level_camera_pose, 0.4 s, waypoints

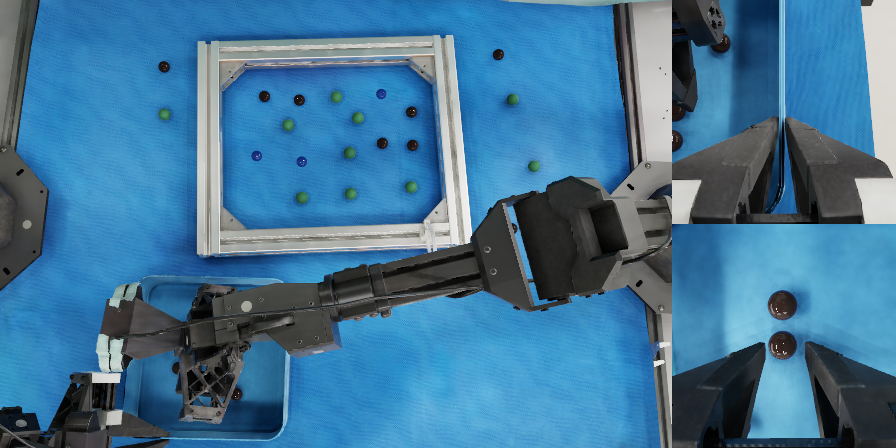R -148 770 -15, -33 92 -23, 4 25 97, 22. L -184 730 -96, 73 68 -1, -2 0 -100, 3. Camera 791, 3 98 21, 100 -3 0
R463693246467592477504525597022 L454682226573568499498500400003

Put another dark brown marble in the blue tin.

R469677254464591478504525597021 L454682226573568499498501400000
